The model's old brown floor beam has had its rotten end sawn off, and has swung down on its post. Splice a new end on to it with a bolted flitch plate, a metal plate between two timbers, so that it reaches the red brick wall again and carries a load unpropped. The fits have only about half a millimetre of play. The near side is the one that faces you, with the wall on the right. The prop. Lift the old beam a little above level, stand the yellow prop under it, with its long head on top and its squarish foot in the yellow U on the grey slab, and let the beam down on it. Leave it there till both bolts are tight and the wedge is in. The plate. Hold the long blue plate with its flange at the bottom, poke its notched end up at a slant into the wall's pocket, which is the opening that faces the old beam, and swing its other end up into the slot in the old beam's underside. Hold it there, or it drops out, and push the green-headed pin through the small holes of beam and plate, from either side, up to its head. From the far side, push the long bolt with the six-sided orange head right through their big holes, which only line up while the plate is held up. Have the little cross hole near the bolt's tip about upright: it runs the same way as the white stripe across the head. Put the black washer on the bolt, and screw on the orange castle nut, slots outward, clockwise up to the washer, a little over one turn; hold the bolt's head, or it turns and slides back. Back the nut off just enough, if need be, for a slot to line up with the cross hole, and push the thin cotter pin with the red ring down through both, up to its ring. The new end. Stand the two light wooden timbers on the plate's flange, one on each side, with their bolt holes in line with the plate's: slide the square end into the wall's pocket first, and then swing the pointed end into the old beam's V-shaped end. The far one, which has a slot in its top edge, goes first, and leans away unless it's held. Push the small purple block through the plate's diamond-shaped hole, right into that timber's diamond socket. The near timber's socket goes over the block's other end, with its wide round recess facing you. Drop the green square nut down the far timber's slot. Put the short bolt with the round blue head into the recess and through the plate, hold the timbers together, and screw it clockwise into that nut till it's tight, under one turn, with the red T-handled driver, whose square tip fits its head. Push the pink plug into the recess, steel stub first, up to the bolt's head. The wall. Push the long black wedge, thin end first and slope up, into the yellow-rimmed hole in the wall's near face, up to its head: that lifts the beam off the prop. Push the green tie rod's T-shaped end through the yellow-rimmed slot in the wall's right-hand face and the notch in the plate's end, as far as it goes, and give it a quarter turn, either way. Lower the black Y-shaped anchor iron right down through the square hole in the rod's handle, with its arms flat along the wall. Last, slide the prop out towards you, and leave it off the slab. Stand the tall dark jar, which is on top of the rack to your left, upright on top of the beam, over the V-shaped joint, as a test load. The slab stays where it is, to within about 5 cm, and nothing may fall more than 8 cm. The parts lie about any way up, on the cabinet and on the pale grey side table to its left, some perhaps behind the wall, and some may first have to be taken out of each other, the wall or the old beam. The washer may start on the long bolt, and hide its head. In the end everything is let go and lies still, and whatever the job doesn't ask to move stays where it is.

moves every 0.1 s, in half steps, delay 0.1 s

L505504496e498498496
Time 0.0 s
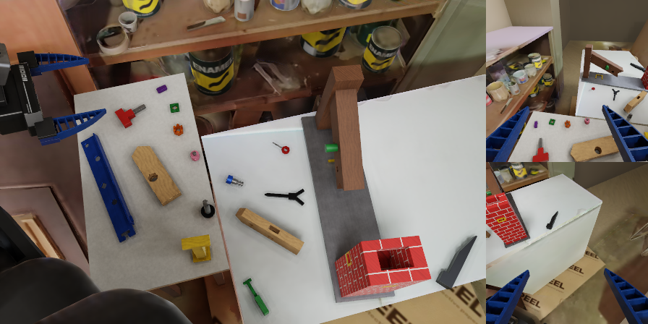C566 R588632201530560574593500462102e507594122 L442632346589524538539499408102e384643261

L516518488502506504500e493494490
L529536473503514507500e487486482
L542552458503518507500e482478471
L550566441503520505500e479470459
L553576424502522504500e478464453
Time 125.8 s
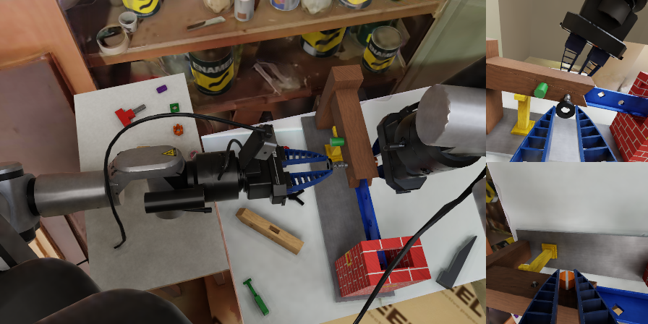C566 R560661324494596526509526404019e556583242 L540660322599502510510476404027e406647301

L504500500
L504500500
L505500502
L507500501
L507500501
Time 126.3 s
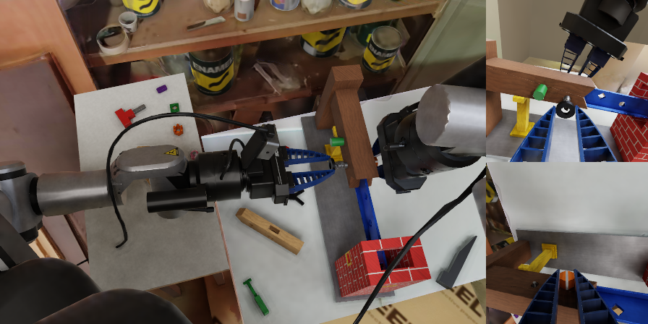C566 R560661324494596526509526404019e556583242 L541660322599502510510476404027e407647301

L506498499
L509498500
L509498500
L510500502
L510500502
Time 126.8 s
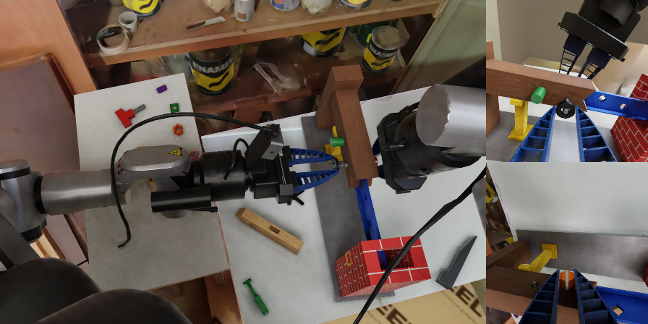C566 R560661324494596526509526404019e556583242 L543660322599502510510476403027e409647302

L510500502
L510500502
L510500502
L507500501
L507500501
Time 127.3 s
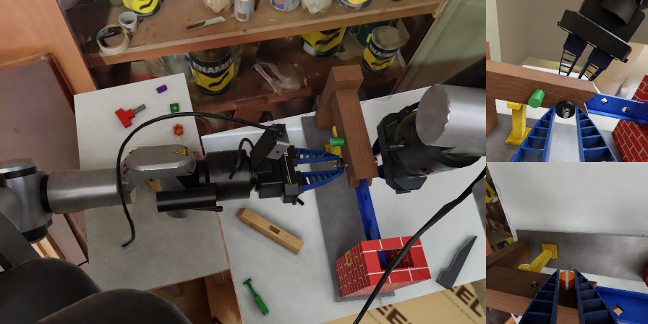C566 R560661324494596526509526404019e556583242 L545660322599502510510476403027e411648303

L510500502
L510500502
L508500503
L505500502
hold
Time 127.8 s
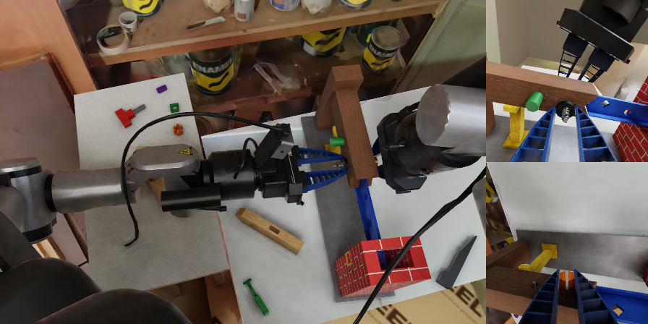C566 R560661324494596526509526404019e556583242 L546660322600502510510476403027e412648303

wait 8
L497500499
L496500497
hold
hold
hold
hold
hold
hold
L500498500500500500514
L500498500500500500512
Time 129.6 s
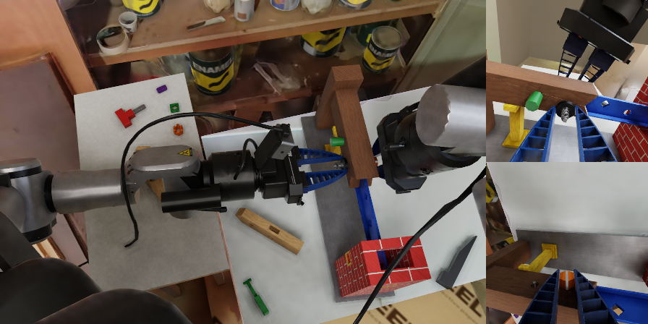C566 R560661324494596526509526404019e556583242 L546660322599502510510475404028e412648303

L500500500500500500509
hold
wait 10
L477500498
L451498494
L436506515502504510500
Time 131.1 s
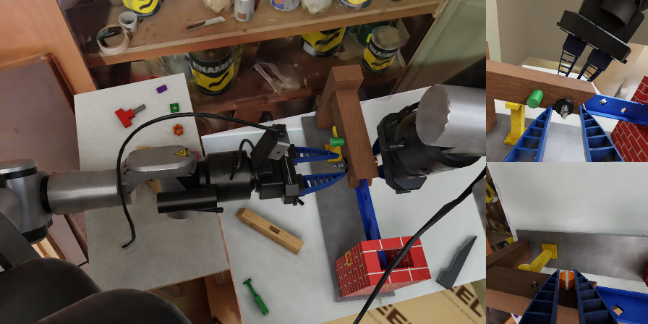C566 R560661324494596526509526404019e556583242 L541660322599502510510475404037e408643306

L434512533508508521500
L427518561512514534500
L423522576514520544500
L419520576519520549500
L416522562519520551500
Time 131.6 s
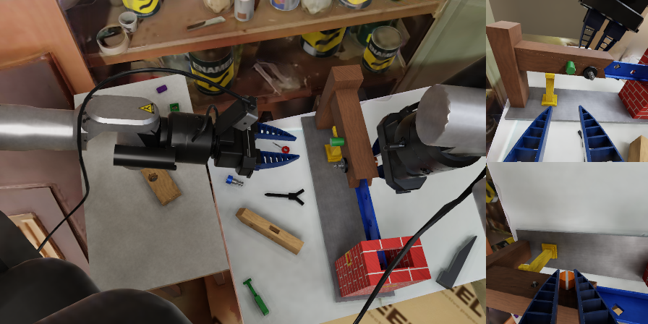C566 R560661324494596526509526404019e556583242 L522665336594534499504486401037e398615321

L417522548518522551500
L415518545519522551500
L417514539519522551500
L418514537519522549500
L421512533519522549500
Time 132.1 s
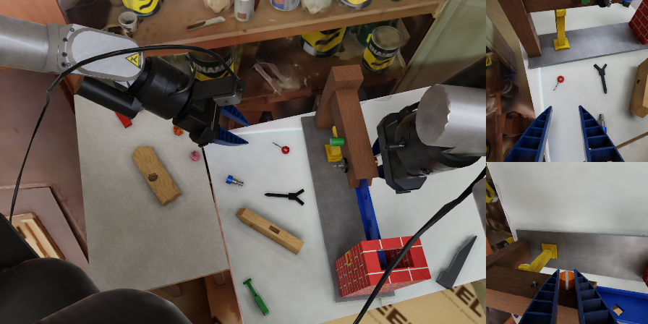C566 R560661324494596526509526404019e556583242 L498672346566574489487498401037e403584330

L420514531519520549500
L423514530519522549500
L421514529517522550500
L427514528516522548500
L428514530516520548500
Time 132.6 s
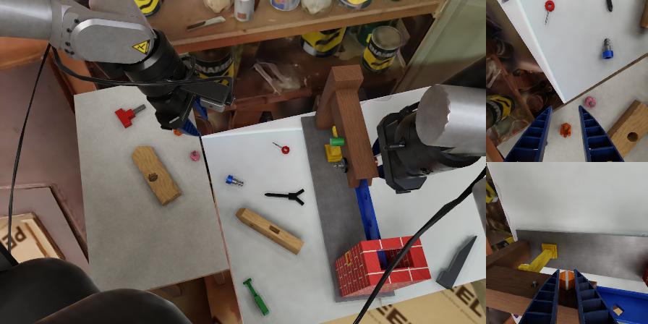C566 R560661324494596526509526404019e556583242 L476678353523597494467502406037e408579331

L440510524513516541500
L456508519510512531500e522514509
L478504510505506515500e509514505
L497502499
hold
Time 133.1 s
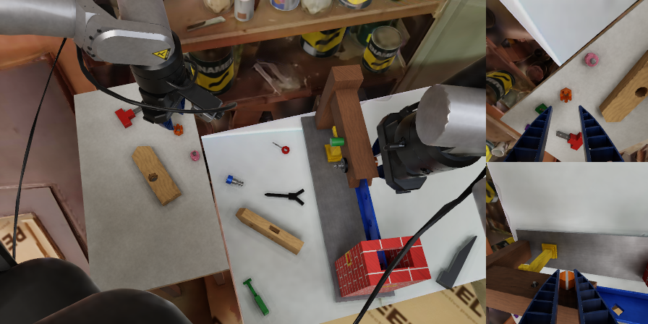C566 R560661324494596526509526404019e556583242 L466679357500600500458500409037e413581333

hold
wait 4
L500524500
L500548500
L496550497
L497540499500502500500
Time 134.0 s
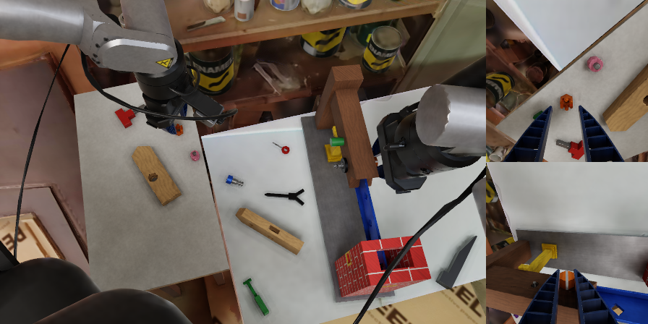C566 R560661324494596526509526404019e556583242 L466686357500600500458500409037e414583334

L498530501
L498524501
L498512501
hold
L501500502500500500463
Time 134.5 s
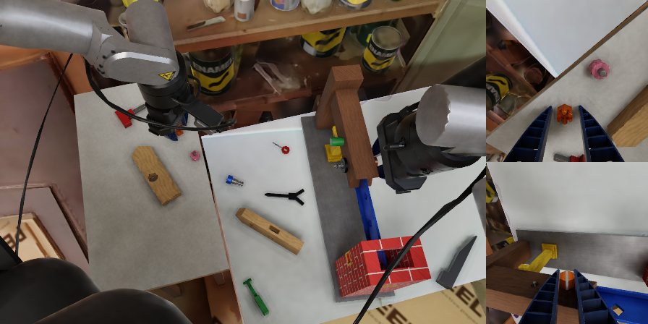C566 R560661324494596526509526404019e556583242 L466691357500600500457500410037e416585335

L501500502500500500463
L500500500500500500477
L500500500500500500481
L500500500500500500481
L500500500500500500481
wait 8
L502474499497498499490
L505450497496496500490
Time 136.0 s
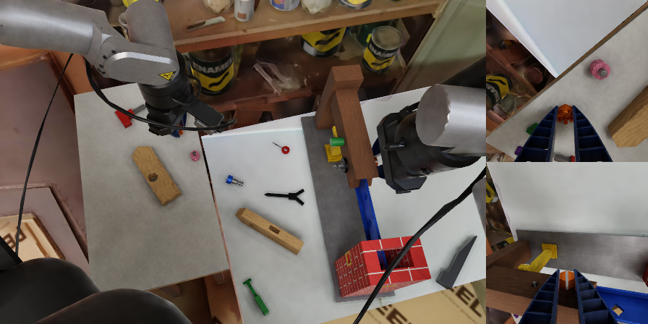C566 R560661324494596526509526404019e556583242 L466690356499600498458498409020e416585335

L529450491481478493490
L551466476465464488490
L558476477463458487490
L558482473461458487490
L557482471459458488490
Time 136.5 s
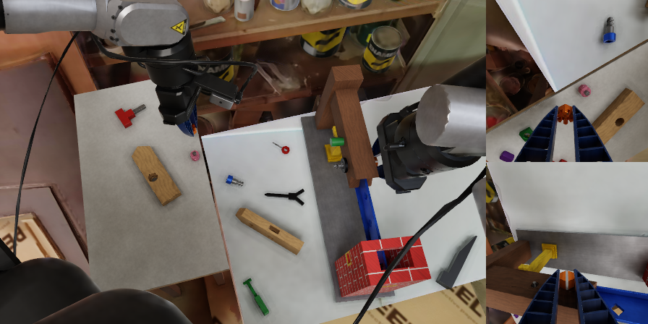C566 R560661324494596526509526404019e556583242 L478680350513595472485474405020e419587335

L557482471459458488490
L561482471459456488490
L563482470459456488490
L562482468458458487490
L560482467458458487490
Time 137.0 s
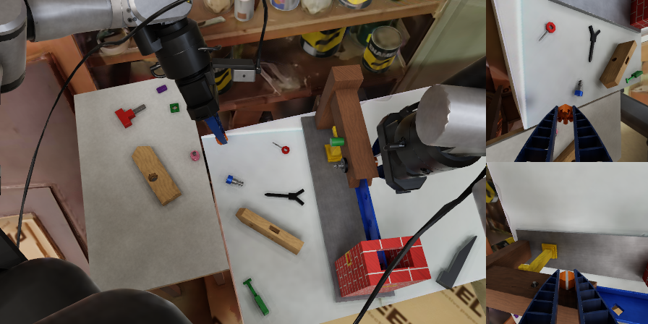C566 R560661324494596526509526404019e556583242 L495675341540576449516439422020e423594336

L561482469459458488490
L561482471459458488490
L559484470459458488490
L554486470459458488490
L551486472458458487490
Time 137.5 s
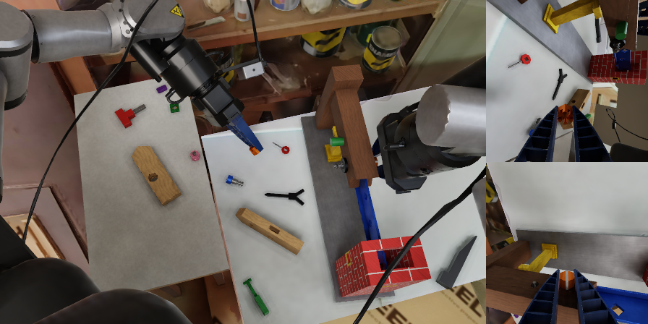C566 R560661324494596526509526404019e556583242 L512669333569549446531413461020e420602335

L548486475458458487490e462542485
L544488477459458488490
L544486477458458487490
L541488479456458487490
L539490479456458487490
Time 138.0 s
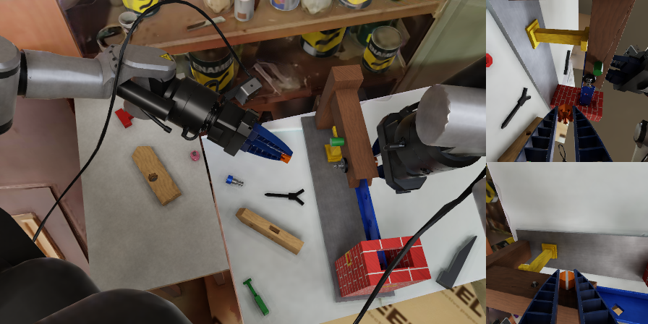C566 R560661324494596526509526404019e556583242 L525665328592521466525404510020e412614329

L539488479456460487490
L539486479455460490490
L541484483455458490490
L539482484455458490490
L532486487463466491490
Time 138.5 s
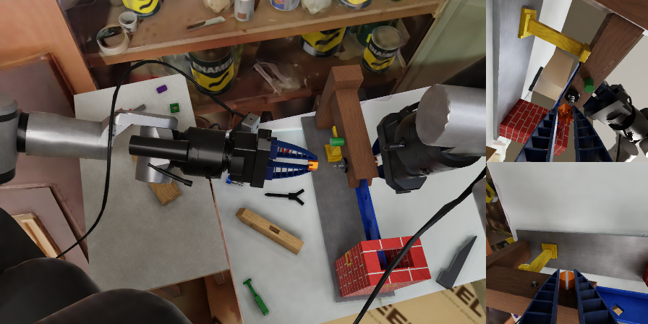C566 R560661324494596526509526404019e556583242 L536662323600504498505415552020e406631318

L523486493472474491490
L512492501485486496490
L502496504495494498490
L498500505
hold
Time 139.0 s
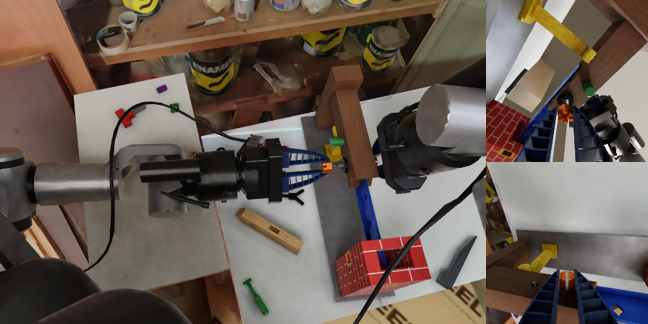C566 R560661324494596526509526404019e556583242 L539660322600501510495423563020e406644305

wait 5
L503500501
L507500501
L507498501
L504498500
L504500500
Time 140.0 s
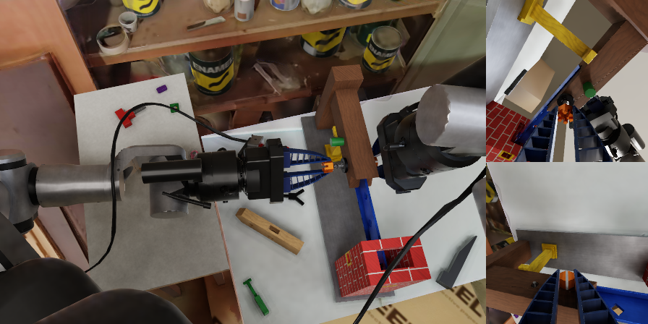C566 R560661324494596526509526404019e556583242 L540660322599501510495423563020e406644305

L504500500
hold
L504500500
L509500500
L509500500
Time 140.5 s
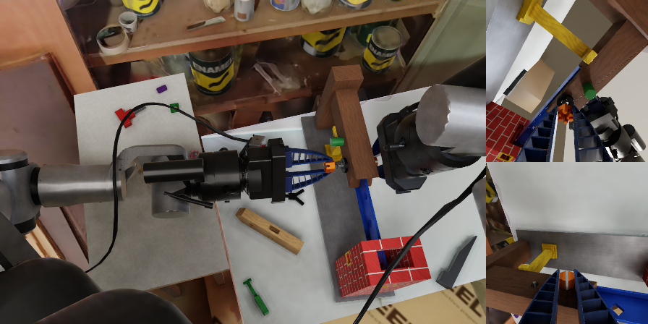C566 R560661324494596526509526404019e556583242 L541660322599501510494423563020e407645305

L507500501
L507500501
R496500500 L500500500
R495500498 L500500500
R493500499 L498500501
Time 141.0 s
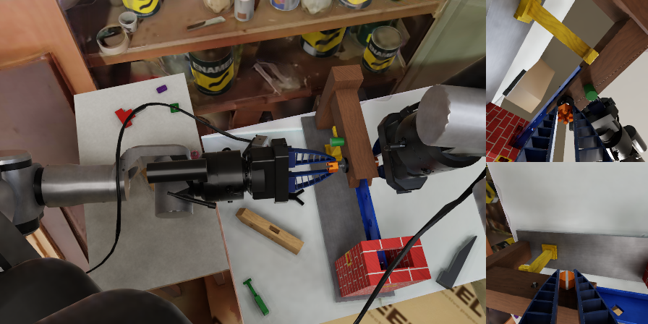C566 R560661324494596526509526404019e556583242 L542660322599501510494423563020e408645305

R496500500 L496500500
R496500500
R496500500
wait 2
L501500502544500504490
L505500502588500507490
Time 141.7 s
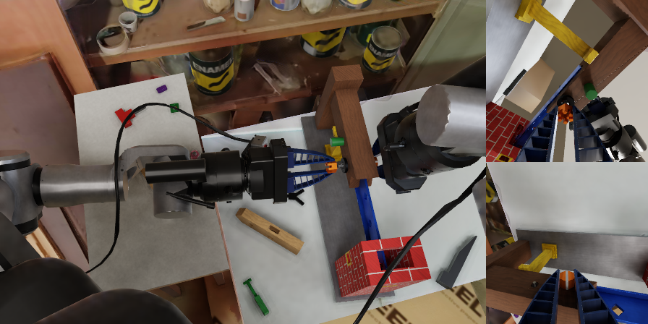C566 R560661324494596526509526404019e556583242 L542660322600501510496414551020e408645305

L507500501595500510490
L505500502595500510490
R496500500 L503500501597500509490
R496500500 L500500500597500509490
R496500500 L498500501595500510490
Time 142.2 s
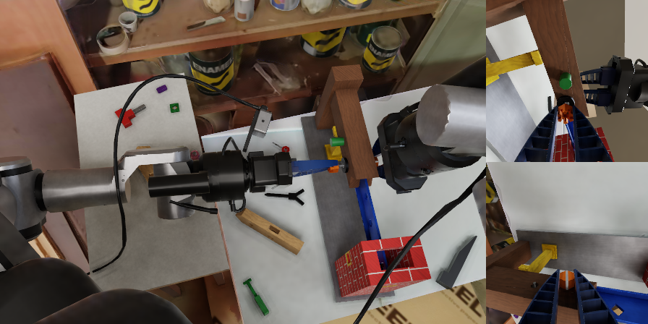C566 R560661324494596526509526404019e556583242 L542660322600501510505409459020e409647303

R496500500 L500500500595500510490
L503500501597500509490
L505500502597500509490
L507500501595500510490
L505500502595500510490
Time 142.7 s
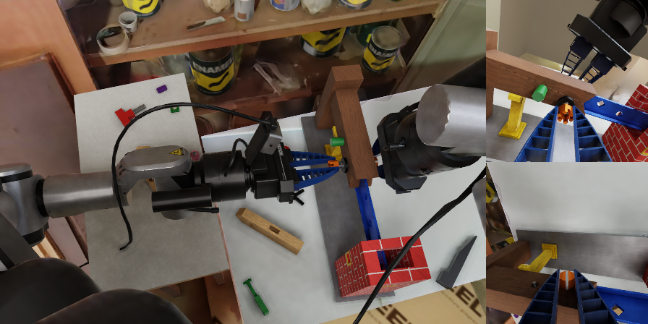C566 R560661324494596526509526404019e556583242 L543660322599501510510480402020e409648300

R496500500 L503500501597500509490
R495500498 L500500500597502509490
R496500500 L498500501597502509490
R496500500 L498500501597500509490
L501502502595500510490
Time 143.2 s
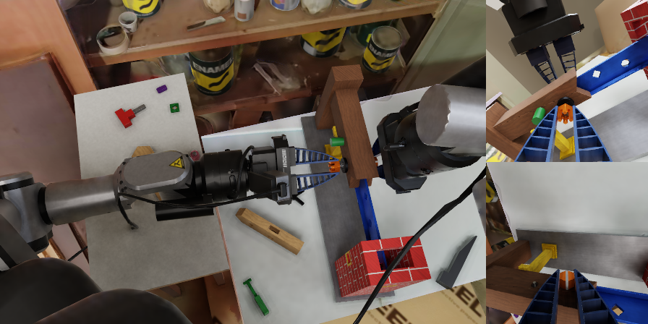C566 R560661324494596526509526404019e556583242 L543659322600501510506569428020e410651296

L503502501595500510490
L507500501596500508490
L505500502595500508490
R496500500 L501500502595500508490e516518464
R496500500 L498500501597500509490
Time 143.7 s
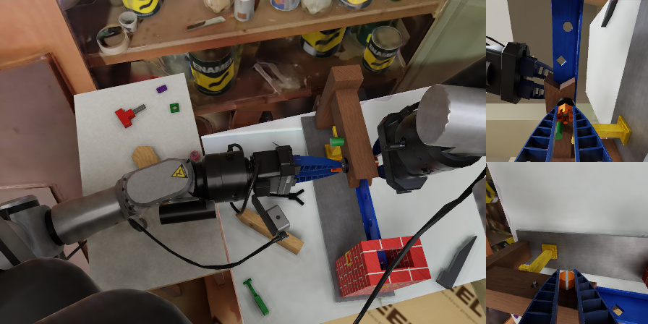C566 R560661324494596526509526404019e556583242 L544659322600501510498599515020e413655288

R496500500 L499500503551500505490
L501500502507500501490
hold
hold
L500500500
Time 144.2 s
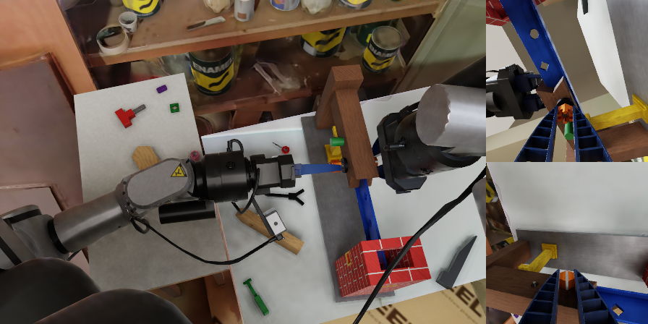C566 R560661324494596526509526404019e556583242 L544659322600501510496593536020e415657285

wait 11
L500500500500500500514
L500500500500500500512
L500500500500500500509
hold
hold
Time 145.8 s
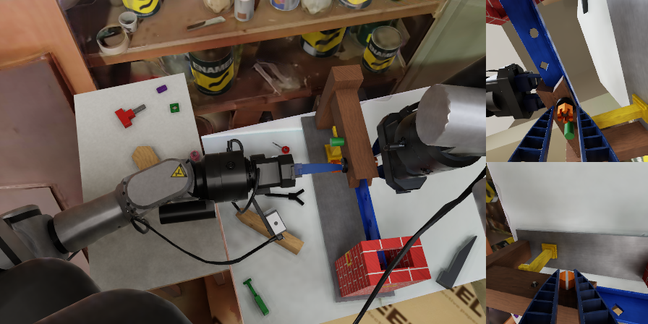C566 R560661324494596526509526404019e556583242 L544659322599501510495593536030e414656287

hold
L500500500456500496500
L500500500414500492500
L501498497406500489500
L503498496405500490500
L501498497403500491500
L501498497405500490500
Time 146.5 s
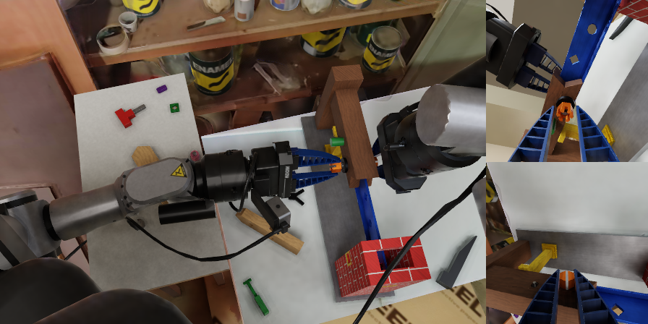C566 R560661324494596526509526404019e556583242 L543659323599501511505586449030e411653293

L503500496405500490500
L503500496403500491500
L501500497405500490500
L501498497405500490500
L502500499403500491500
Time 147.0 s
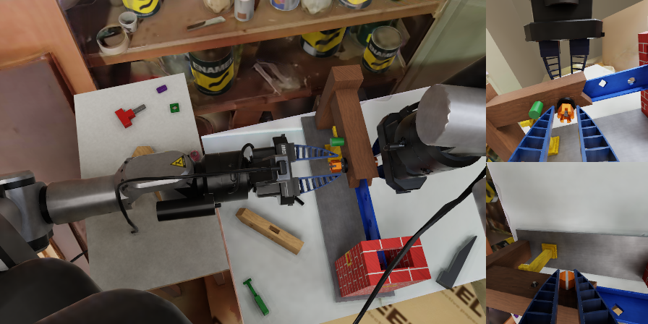C566 R560661324494596526509526404019e556583242 L543660322599501511510508401030e410650299

L502498499403500491500
L502500499403500491500
L502500499405500490500
L500500500405500490500
L499500498403500491500
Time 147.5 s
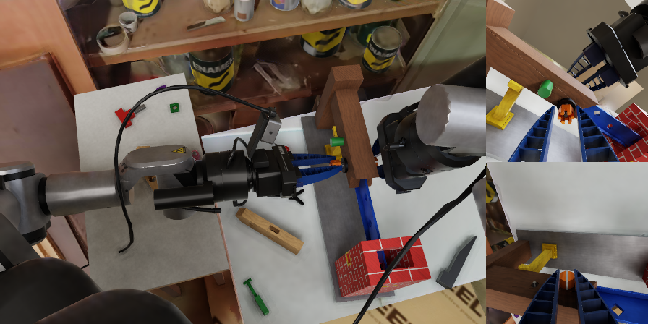C566 R560661324494596526509526404019e556583242 L544660322599501510507424435030e410648302

L501500497403500491500
L501498497405500490500
L502498499403500491500
L502500499403500491500
L502498499405498490500
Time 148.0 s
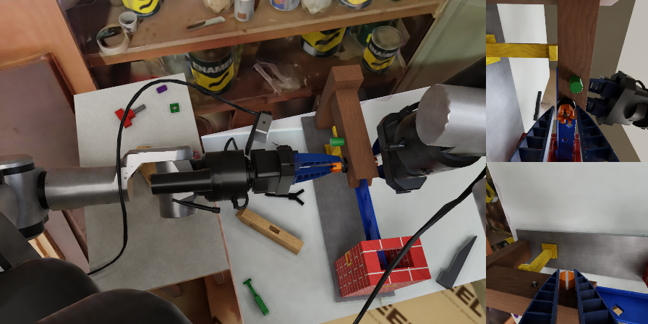C566 R560661324494596526509526404019e556583242 L544660322600501510499403524030e409646304

L500500500403498491500
L499500498446500494500
L501498497490502498500
L502498499500500500470
L501498502500500500470
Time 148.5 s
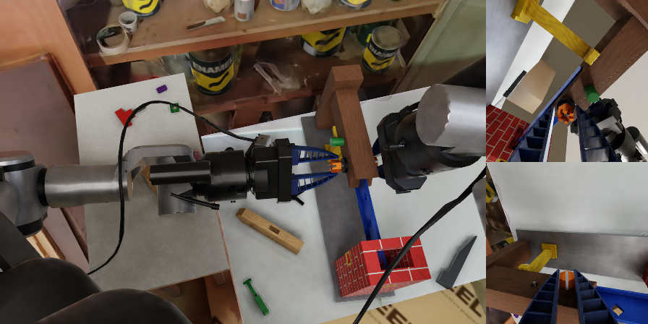C566 R560661324494596526509526404019e556583242 L544660322599502510495422562020e409646305

L500500500500500500481
L500498500499500498481
L500498500499500498481
hold
hold
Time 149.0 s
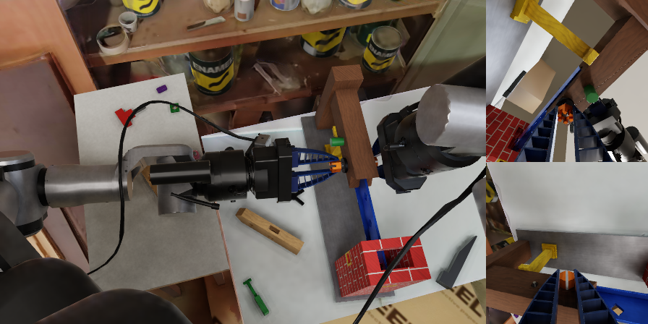C566 R560661324494596526509526404019e556583242 L543660322600501510495422562020e409646305

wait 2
L502500499545500505490
L502500499588500509490
L503498501600502510490
L503500501600502510490
L502498499602500509490
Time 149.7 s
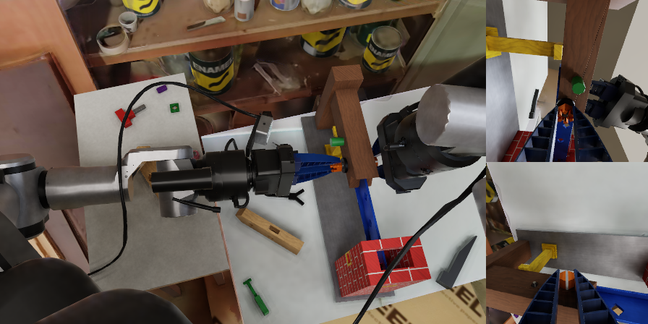C566 R560661324494596526509526404019e556583242 L544660322600501510502400494020e410647304

L502500499602500509490
L502500499600500510490
L502500499600500510490
L502500499600500510490
L502500499600502510490
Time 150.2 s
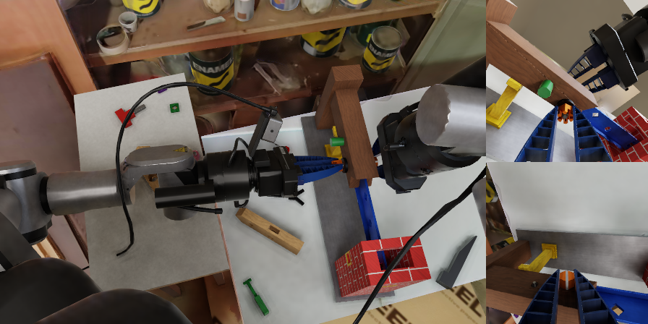C566 R560661324494596526509526404019e556583242 L544659322599501510509450414020e410648302

L500500500600502510490
L502500499600500510490
L503500501600500510490
L501500502600500510490
L500500500600502510490
